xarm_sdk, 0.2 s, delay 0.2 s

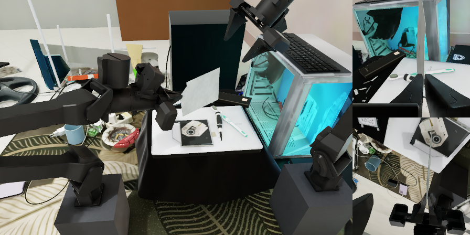R 204 -88 308, 10 54 -83, -89 -33 -32, 86. L 157 69 195, 44 -87 -24, -90 -41 -17, 1. Camera -363 105 518, 80 -5 -60, -7 -100 -1
right.set_servo_cartesian([203.9, -87.6, 308.4, -158.9, 26.8, -59.7])
right.set_gripper_position(850)
left.set_servo_cartesian([156.8, 69.5, 195.1, -145.0, -72.8, -99.4])
left.set_gripper_position(11)

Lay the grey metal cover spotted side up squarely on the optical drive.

right.set_servo_cartesian([204.1, -87.8, 308.3, -159.0, 26.8, -59.7])
left.set_servo_cartesian([136.4, 73.5, 184.8, -117.7, -68.3, -129.8])
left.set_gripper_position(0)
